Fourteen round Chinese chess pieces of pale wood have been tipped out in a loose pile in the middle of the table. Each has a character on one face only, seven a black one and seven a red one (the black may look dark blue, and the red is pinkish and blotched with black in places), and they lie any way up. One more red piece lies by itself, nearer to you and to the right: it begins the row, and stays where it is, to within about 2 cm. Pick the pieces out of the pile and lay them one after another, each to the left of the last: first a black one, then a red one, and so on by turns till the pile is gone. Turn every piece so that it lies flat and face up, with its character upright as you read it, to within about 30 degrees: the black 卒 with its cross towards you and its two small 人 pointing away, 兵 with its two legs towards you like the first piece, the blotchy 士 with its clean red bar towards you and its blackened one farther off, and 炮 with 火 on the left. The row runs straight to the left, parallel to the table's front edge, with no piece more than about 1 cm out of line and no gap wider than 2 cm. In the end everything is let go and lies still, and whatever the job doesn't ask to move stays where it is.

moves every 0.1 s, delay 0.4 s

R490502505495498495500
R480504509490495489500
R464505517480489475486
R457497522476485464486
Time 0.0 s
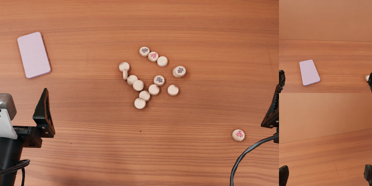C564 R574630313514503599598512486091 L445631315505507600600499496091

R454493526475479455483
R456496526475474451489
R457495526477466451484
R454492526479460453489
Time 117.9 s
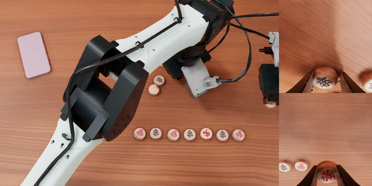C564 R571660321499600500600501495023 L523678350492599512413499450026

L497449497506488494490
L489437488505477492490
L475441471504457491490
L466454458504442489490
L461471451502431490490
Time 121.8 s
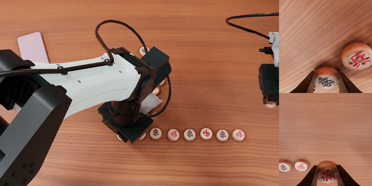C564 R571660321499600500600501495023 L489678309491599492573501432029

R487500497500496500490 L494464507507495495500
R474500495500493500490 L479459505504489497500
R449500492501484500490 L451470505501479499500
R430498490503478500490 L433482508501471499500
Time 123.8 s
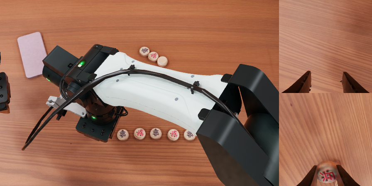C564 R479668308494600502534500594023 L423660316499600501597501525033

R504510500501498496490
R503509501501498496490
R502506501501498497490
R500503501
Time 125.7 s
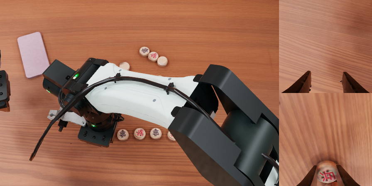C564 R479677309499600502526498597023 L423661317500600500597500523033

R500502500
R500503500
R500502499500500500514
R501502499500500500509
R501501499500500500507
hold
R499487501502500503500
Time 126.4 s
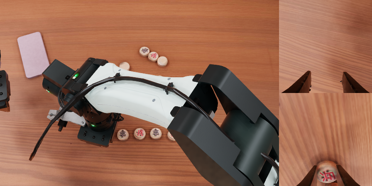C564 R479677309499600502526498597023 L423661317500600500597500523033

R496473503503500505500
R504459513503505505500
R509445524504509506500
R521447548504518508505
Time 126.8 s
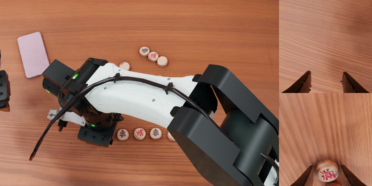C564 R479677309499600502526498597032 L423661317500600500597500523033

R533457567504526508505
R545470575503532506506
R547478573502534505500
R544484571501533505505
R545492569499534504500
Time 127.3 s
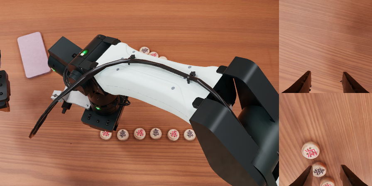C564 R484667317498600504535497594035 L423661317500600500597500523033

R540508563498531503500
R534518557499529504500
R517527535498521503500
R505530515498515503500
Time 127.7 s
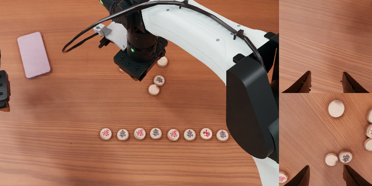C564 R501659343496600508566496575041 L423661317500600500597500523033

R497518504499509503500
R495507499499505503500
R498505494497503502500
R498505494497503502500
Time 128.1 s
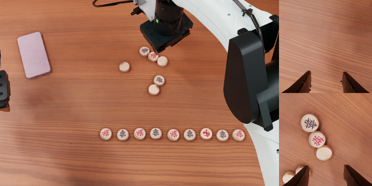C564 R514666360498600508583497555042 L423661317500600500597500523033

R498505495498502501500
R498505495498502501500
R498504496
R498503497
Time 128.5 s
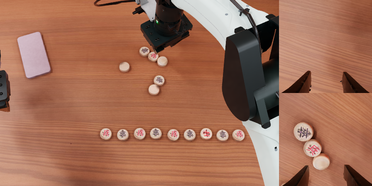C564 R514668362497599510586498552042 L423661317500600500597500523033

R498501498
R499501498
hold
hold
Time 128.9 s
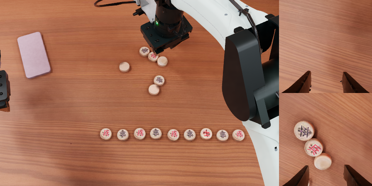C564 R513669361496600508587499550042 L423661317500600500597500523033

hold
hold
hold
hold
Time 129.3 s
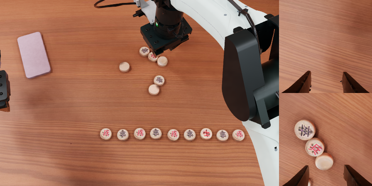C564 R513670361496600507587500550042 L423661317500600500597500523033

R498502499499500501500
R496505496497500502500
R497509495496500502500
R498513495496500501500
R500516495495500499500
R502518495495500498500
R503518496496500497500
R504515497497500497500
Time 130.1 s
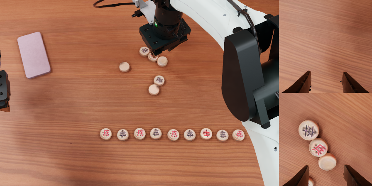C564 R512670360495600507587501550042 L423661317500600500597500523033

R504513497497500497500
R504513497497500497500
R503511498498500498500
R503507499
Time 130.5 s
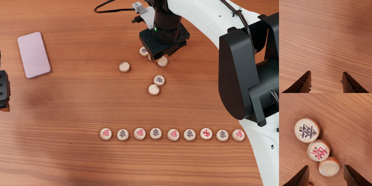C564 R512674359495600503587503550042 L423661317500600500597500523033

R503505499
R503505499
R503505499
R502504500
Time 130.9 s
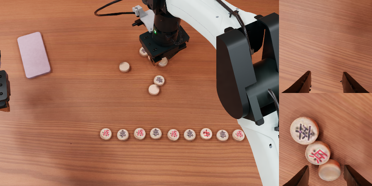C564 R513676358496600501587503550042 L423661317500600500597500523033

R502504500
R502504500
R501502500
hold
hold
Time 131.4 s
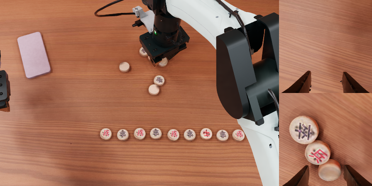C564 R513677358496600501587503550042 L423661317500600500597500523033

hold
R501500500500500500472
R501500501500500500472
R501500500500500500471 L507496500504501498500
R501500501500500500477 L514492499508502497500
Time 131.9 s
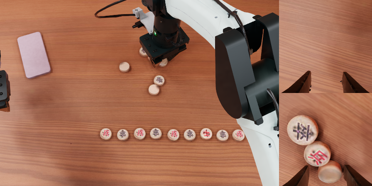C564 R513678358497600500587503550042 L423661317500600500597500523033

R499482503503500501477 L530483497517505492500
R497463506507500503477 L543475495525507488500
R496447502511494511490 L557470495534513482509
R495430497514487518490 L565469496538518478509
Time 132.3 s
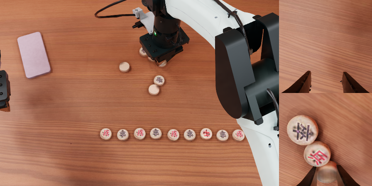C564 R513678358497600500587503550023 L423660317500600501597499523033

R493422482522475528490 L568470494539524475509
R493426470526466534490 L570470493539529474505
R496437455530457534490 L569472491537534474507
R493445451534452533490 L567471489537537475505
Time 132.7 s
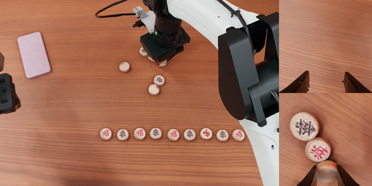C564 R513674357494600503586503552023 L433652317511595530597484516039

R491451449539450529490 L566471488536540476507
R490453449544450526490 L565470485535542477505
R490453449549451523490 L563470481532542479505
R491454449552453521490 L562472477530543481500
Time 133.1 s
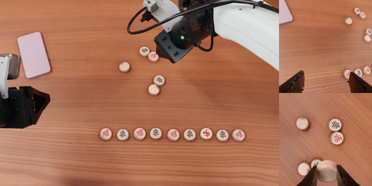C564 R512655350459587528564506576023 L451642317542569559590463479049

R492454448555455518490 L556478475524541484500
R494456447557457516490 L550485474516537486500
R495456445559460514490 L546488474511534489500
R496457444560462513490 L543489475508532492500
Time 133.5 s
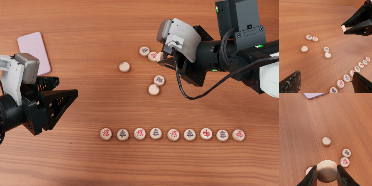C564 R511643338426556537527474593023 L468631317575531559566468432056

R498458442559465511490 L541491477507529494500
R500460442558468510490 L539488480508527495500
R501467450547475507490 L532490484505522497500
R502474458535481505490 L525491488502517499500
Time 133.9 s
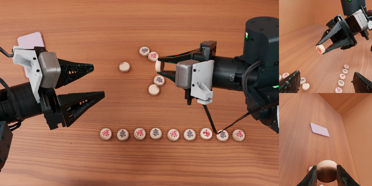C564 R509631326406522527501425566023 L483621314594508532533489406057

R502483472522488503490 L515492492502510499500
R502490482514492502490 L508493493502506499500
R501495489508495501490 L505497495500504500500
R501495491505496501490 L504498495500503500500
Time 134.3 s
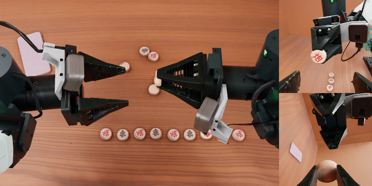C564 R507620313400505507497401515023 L494618310600501507507499400057

R501495492504497501490 L504497495501503500500
R502496493503498501490 L504497495502503500500
R501496494 L503497496
R501497496 L501498497
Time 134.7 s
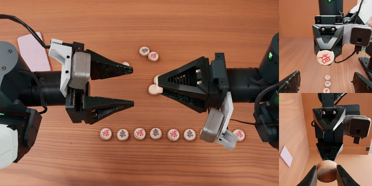C564 R507618309400503501497400503023 L496617309600500503503500400057

R501498498 L500498498
L500499499
hold
hold
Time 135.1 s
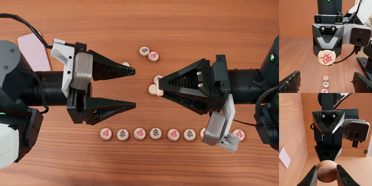C564 R507617307400502499498400500023 L497617308600500501501500400057

hold
hold
hold
hold
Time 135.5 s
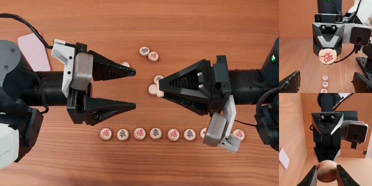C564 R508617307400502498498400499023 L497617308600500500500500400057

hold
L514499500
L528499500
L531499503
L526501509500495499500
L515504512498493499500
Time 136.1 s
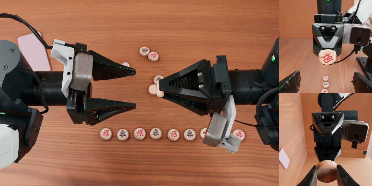C564 R508617307400502498498400499023 L498616307600500499499501400057

L507506512497494500500
L501506511496495500500
L500506509496496501500
L500506508496497501500
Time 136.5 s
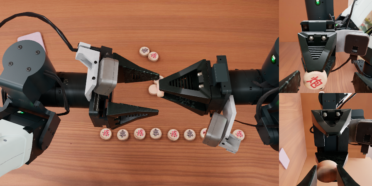C564 R508616307400502498498400499023 L507615305600499495495504400057

L500505507496497500500
L500504506497497500500
L500503504497498500500
L500503502
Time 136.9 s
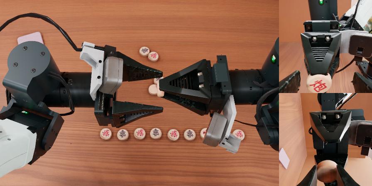C564 R508616307400502498498400499023 L508615306600499497498504400057

L500503500
L500502500
hold
hold
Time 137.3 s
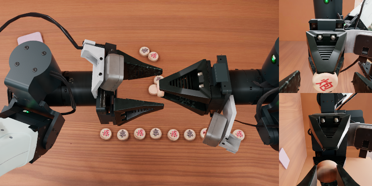C564 R508616307400502498498400499023 L508615307600499500500502400057

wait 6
R499500500 L500501499500500500470
L500501499500500500470
L500501499500500501460
L500502499500500501472
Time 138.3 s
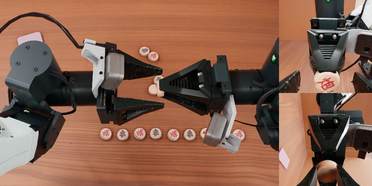C564 R508616307400502498498400500023 L508616308600499500500501400057

L500501498500500500478
L499500499501500500478
R499499500501499500535 L499500499500500500478
R499499500501499500535
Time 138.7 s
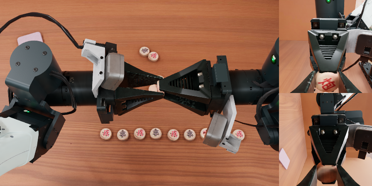C564 R508617307400502498498400500023 L508616308600499501501501400023

R511499502499500500526 L488500498499499500490
R524499503497501499500 L476501498498498501490
R525510520480508496500 L463506501490490504490
R518517535469513495500 L458510504484484506490
